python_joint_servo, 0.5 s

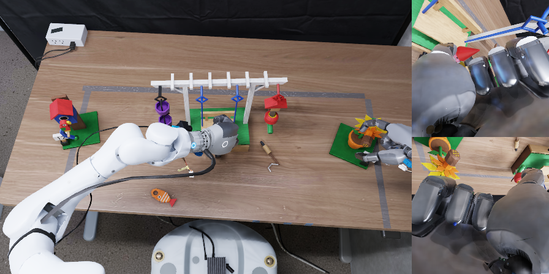R joints -81 -38 44 -125 -9 -2 58, 438 -363 278, 12 52 -85, -95 30 5, 66, tips -54 -127 238, -52 -204 238, -20 -146 137, 1 -146 132, 19 -154 122. L joints 24 46 43 -124 98 -50 -13, 506 5 171, 73 6 -68, 8 -100 1, 18, tips -32 156 230, -32 184 232, -8 146 136, 12 148 130, 31 153 121. Camera 26 25 1133, 43 2 -90, 5 -100 0
right.servo_j([-1.415, -0.667, 0.774, -2.176, -0.157, -0.031, 1.007])
right.gripper.move(0.066)
right.move_thumb(-0.054, -0.127, 0.238)
right.move_index(-0.052, -0.204, 0.238)
right.move_middle(-0.020, -0.146, 0.137)
right.move_ring(0.001, -0.146, 0.132)
right.move_little(0.019, -0.154, 0.122)
left.servo_j([0.411, 0.796, 0.744, -2.164, 1.705, -0.881, -0.220])
left.gripper.move(0.018)
left.move_thumb(-0.032, 0.156, 0.230)
left.move_index(-0.032, 0.184, 0.232)
left.move_middle(-0.008, 0.146, 0.136)
left.move_ring(0.012, 0.148, 0.130)
left.move_little(0.031, 0.153, 0.121)

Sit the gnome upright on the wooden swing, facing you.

right.gripper.move(0.067)
right.move_thumb(-0.054, -0.128, 0.238)
right.move_index(-0.051, -0.203, 0.238)
left.servo_j([0.388, 0.803, 0.736, -2.138, 1.707, -0.888, -0.189])
left.gripper.move(0.000)
left.move_thumb(-0.032, 0.155, 0.230)
left.move_ring(0.012, 0.148, 0.131)
